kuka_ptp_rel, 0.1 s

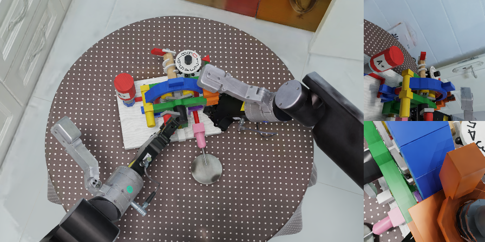R joints 64 35 -89 -69 45 18 35, 504 -43 25, 19 63 -75, 96 -27 1, 0. L joints 4 28 35 -122 -88 -4 33, 422 40 151, 83 -42 -36, 13 -49 86, 16. Camera 123 -6 1075, 32 2 -95, 6 -100 0

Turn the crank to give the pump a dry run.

L: PTP_REL {A1 -1.09, A2 -1.48, A3 0.98, A4 0.57, A5 0.83, A6 -0.06, A7 1.05}
L: GRIP(0.0)
